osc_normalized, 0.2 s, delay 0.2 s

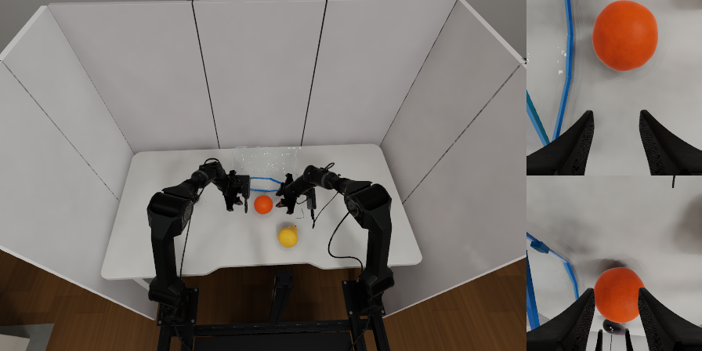R 360 -56 80, 12 49 -87, -99 7 -10, 43. L 375 102 87, 8 -39 -92, -99 7 -11, 44. Camera -197 43 1056, 57 -3 -82, -5 -100 1

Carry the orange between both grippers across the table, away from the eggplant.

[0.001, 0.007, -0.002, -0.001, 0.000, -0.005, 0.12, -0.003, -0.040, -0.001, -0.008, 0.002, -0.022, 0.11]
